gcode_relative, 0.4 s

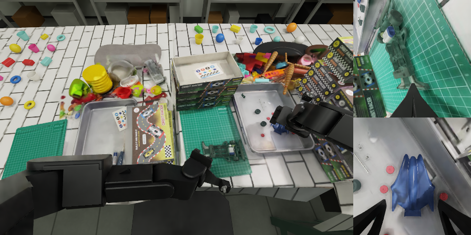R 492 -386 35, 31 -20 -93, -53 -85 0, 75. L 364 -75 24, 55 -47 -69, -64 30 -71, 0. Base. Camera 220 23 579, 49 0 -87, 0 -100 -1

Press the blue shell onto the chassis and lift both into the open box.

T1 G91 G1 X0.8 Y-1.0 Z-11.0 A0.0 B0.0 C-0.2 S75.8
T2 G91 G1 X0.8 Y0.8 Z-7.1 A0.0 B-0.2 C0.1 S0.0
